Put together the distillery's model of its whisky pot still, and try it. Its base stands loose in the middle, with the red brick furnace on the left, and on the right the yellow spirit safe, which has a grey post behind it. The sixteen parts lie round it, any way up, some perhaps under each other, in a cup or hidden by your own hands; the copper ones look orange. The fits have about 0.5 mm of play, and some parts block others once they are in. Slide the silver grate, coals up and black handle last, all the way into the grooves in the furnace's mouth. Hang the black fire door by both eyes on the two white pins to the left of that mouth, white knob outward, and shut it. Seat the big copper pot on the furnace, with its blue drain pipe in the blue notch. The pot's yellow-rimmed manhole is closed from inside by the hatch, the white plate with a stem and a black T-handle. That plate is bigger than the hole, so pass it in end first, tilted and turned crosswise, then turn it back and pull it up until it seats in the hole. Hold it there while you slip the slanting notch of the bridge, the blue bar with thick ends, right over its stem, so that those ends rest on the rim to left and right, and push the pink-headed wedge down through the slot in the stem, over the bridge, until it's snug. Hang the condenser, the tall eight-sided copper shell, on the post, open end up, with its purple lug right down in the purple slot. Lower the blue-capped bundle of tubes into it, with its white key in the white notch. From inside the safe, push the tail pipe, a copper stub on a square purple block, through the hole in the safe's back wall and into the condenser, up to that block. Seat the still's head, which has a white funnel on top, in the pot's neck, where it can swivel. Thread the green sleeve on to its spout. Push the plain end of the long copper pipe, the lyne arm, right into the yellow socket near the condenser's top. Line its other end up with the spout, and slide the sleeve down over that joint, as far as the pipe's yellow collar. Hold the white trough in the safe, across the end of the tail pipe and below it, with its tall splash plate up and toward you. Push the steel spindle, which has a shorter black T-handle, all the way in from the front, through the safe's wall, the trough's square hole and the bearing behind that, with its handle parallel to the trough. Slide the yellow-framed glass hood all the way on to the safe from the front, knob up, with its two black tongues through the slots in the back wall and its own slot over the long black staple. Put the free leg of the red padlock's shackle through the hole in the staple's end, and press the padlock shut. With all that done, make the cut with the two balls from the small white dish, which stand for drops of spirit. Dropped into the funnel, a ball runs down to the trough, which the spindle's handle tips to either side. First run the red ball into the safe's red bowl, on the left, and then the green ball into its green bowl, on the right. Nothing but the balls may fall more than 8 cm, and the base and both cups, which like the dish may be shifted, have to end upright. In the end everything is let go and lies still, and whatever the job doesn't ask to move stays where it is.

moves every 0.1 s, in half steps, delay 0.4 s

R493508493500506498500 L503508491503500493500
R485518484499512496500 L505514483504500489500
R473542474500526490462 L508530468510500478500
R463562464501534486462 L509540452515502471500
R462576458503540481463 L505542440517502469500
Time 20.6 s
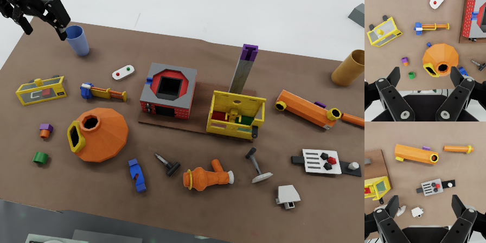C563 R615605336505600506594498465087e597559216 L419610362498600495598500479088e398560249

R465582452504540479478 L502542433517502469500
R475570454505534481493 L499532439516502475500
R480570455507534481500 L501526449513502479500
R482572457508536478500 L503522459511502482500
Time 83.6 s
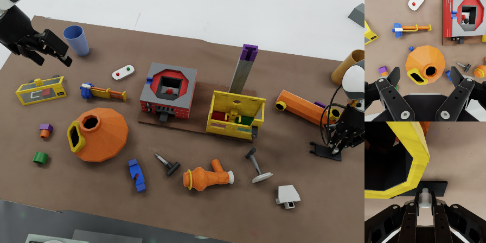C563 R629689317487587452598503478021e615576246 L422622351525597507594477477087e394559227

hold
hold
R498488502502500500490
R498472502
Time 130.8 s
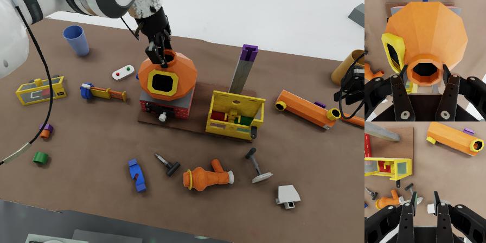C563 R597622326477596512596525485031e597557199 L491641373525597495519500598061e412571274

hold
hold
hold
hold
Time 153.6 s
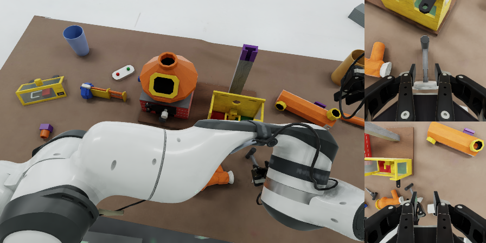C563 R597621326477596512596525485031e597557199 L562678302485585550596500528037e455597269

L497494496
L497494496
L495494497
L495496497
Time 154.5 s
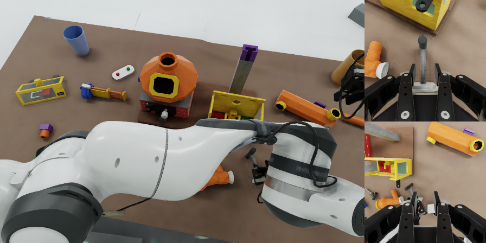C563 R597621326477596512596525485031e597557199 L563679303485586549596500529037e456598270

L496498501
L496498501
hold
hold
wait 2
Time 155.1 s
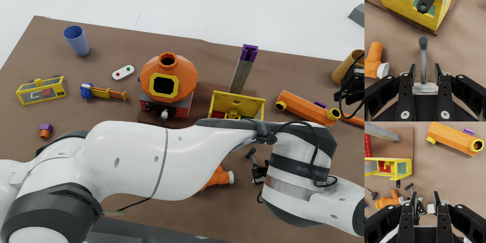C563 R597621326477596512596525485031e597557199 L563679303485586549596500529037e455598270

hold
hold
hold
hold
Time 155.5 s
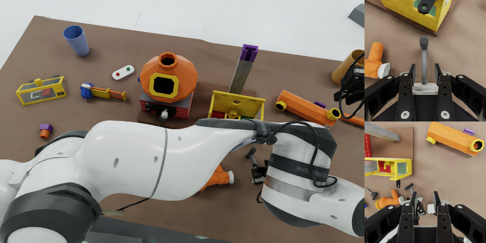C563 R597621326477596512596525485031e597557199 L562679303485586549596500529037e455598270

L500506502
L499512506
L498522511
L497530517
L501528514
L503530514
L506530513
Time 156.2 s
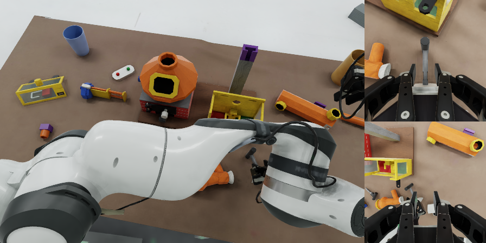C563 R597621326477596512596525485031e597557199 L562679303484585550596501529037e455598270

L508530513
L510530512
L510530512
L510532512
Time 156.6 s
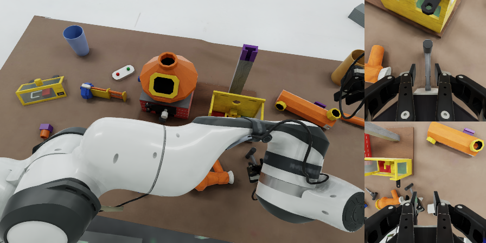C563 R597621326477596512596525485031e597557199 L560681305484585549596502529037e454598271

L512532510
L514528508
L515524505
L515522503
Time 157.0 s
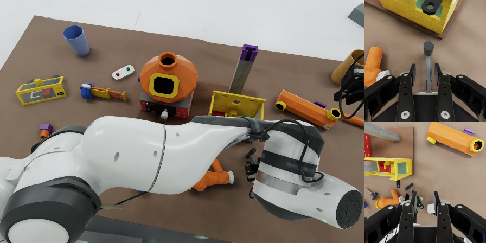C563 R597621326477596512596525485031e597557199 L559684306484585550596502529037e454598272

L514520501
L513518502
L510512500
L508504501
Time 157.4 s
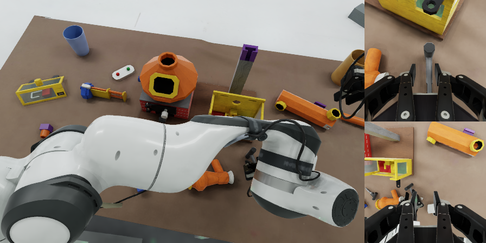C563 R597621326477596512596525485031e597557199 L559685307484585550596501529037e454598272

L508498501
L506494501
L506496499
hold
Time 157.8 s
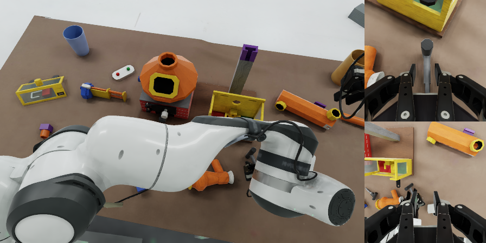C563 R597621326477596512596525485031e597557199 L560688307485586549596500529037e454599273

hold
hold
L496500501
L496498503
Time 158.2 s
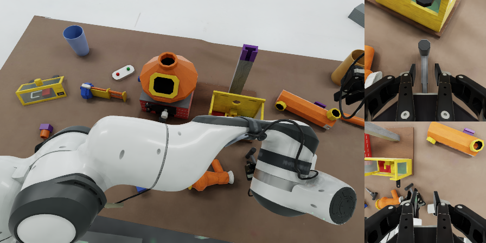C563 R597621326477596512596525485031e597557199 L561687308485586549596500529037e455600273

L496498501
L496498501
L496498501
hold
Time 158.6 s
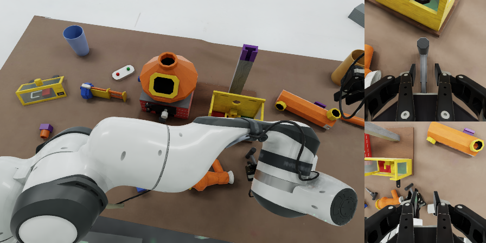C563 R597621326477596512596525485031e597557199 L561688307485586549596500529037e455600273

hold
L498498498500500500463
L500498498500500500463
L500498498500500500464
L500498498500500500480
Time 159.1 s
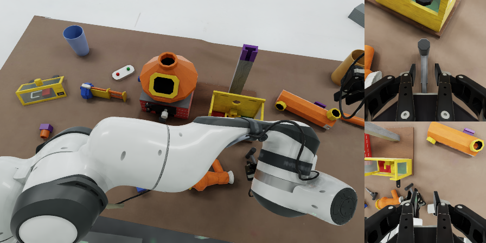C563 R597621326477596512596525485031e597557199 L561688308485586550596500529037e455600273

L500498498500500500488
L500498500500500500488
L500498500500500500488
hold
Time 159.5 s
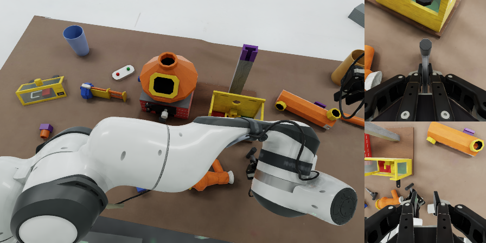C563 R597621326477596512596525485031e597557199 L561688308485586550596500529012e455600273

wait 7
R487500496 L498486500
R472498493498500500500 L498470500
R445496486496498499500 L489446498506506501490
R421492480491498497500 L479426496513510502490
R431490480493500497500 L477436496513510502490
R427484479491502497500 L455436496521514504490
R427482477491502497500 L436440497525518506490
R424480475491502497500 L424444498528518507490
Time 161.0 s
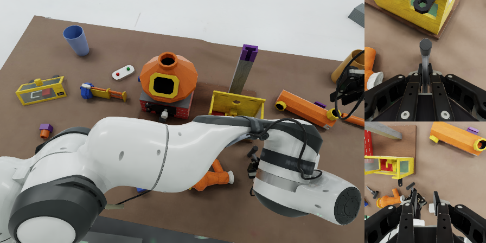C563 R594622326476596511596525486031e596557199 L561685308485585550596500529012e455600272

R418478476491502497500 L410444498532520506490
R414478477491502496500 L400444498534520506490
R413478477489502496500 L394444497533522504490
R436484483491502497500 L414460497527516501490
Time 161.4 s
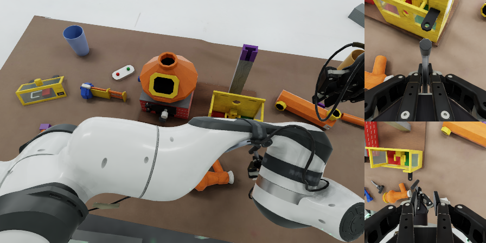C563 R581620323476597506596524487031e595557199 L558675307487580558597500523012e451592269

R437484487491502497500 L412460498527516501490
R435486489491502497500 L410456498529516503490
R421484490489502498500 L406452495531518502490
R434488494491502497500 L420462496525514502490
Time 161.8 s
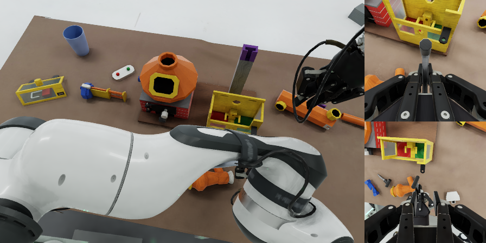C563 R568617319477597502597523488031e593557199 L548666306489571569599502513012e442581265

R430486494489502498500 L416456495527516501490
R428484493489502498500 L412452498529516503490
R417482491487502498500 L404448497533518504490
R434486496491502497500 L420460498527514503490
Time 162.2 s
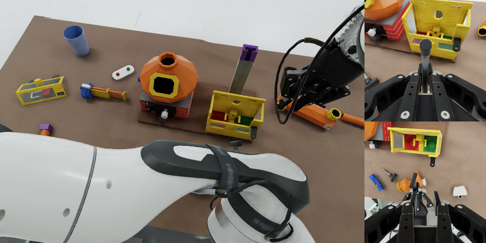C563 R558615316478598498597522489031e592557200 L538659305492562578600504506012e433572258

R430486494491502497500 L418460497527514503490
R426484493489502498500 L416460497527514505490
R417482489487502496500 L412458498530516507490
R406480489487502496500 L410462498530514507490
